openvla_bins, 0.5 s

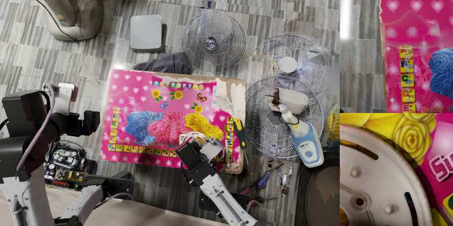R 134 162 878, 23 -16 96, 75 65 -8, 72. L -270 -2 624, 11 -32 94, 99 13 -7, 94. Camera 1219, -3 -13 -99

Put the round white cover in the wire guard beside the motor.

128 128 127 128 128 128 196 128 128 128 128 128 128 255
